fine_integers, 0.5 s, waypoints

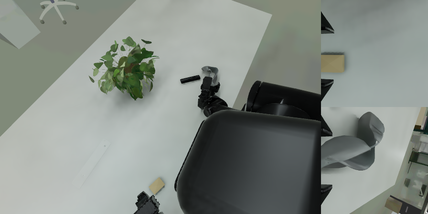R 152 -635 33, -2 -95 -32, -95 -8 29, 74. L 164 185 136, 0 0 -100, 94 -33 0, 71. Camera 183 43 954, 19 -34 -92, -87 -50 0
15164,-63457,3268,15999,-11848,8236,7419,16440,18531,13613,25630,18154,15,7147

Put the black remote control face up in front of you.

16274,-56765,5974,16533,-13945,8114,6582,16432,18539,13608,25632,18152,16,7166
